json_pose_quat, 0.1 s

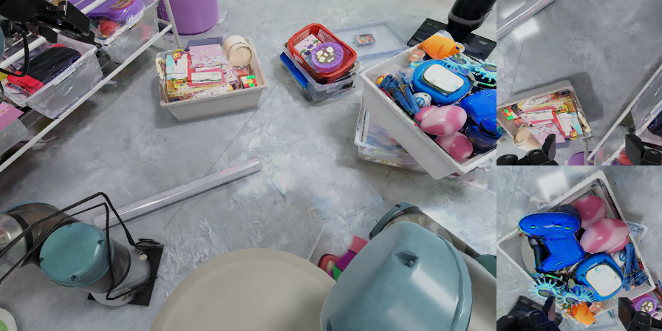R 376 -429 424, 47 2 -88, -3 100 0, 73. L 377 431 431, 49 -3 -87, 2 100 -2, 78. Camera -106 7 761, 52 9 -85, 10 -99 -5
{"right": {"position": [0.376, -0.429, 0.424], "rotation": [0.241, -0.013, 0.970, 0.005], "gripper": 0.073}, "left": {"position": [0.377, 0.431, 0.431], "rotation": [0.252, 0.009, 0.967, -0.015], "gripper": 0.078}}

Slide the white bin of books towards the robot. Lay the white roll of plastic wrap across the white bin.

{"right": {"position": [0.417, -0.366, 0.407], "rotation": [0.216, -0.030, 0.976, 0.004], "gripper": 0.035}, "left": {"position": [0.347, 0.394, 0.384], "rotation": [0.200, 0.129, 0.971, -0.013], "gripper": 0.064}}
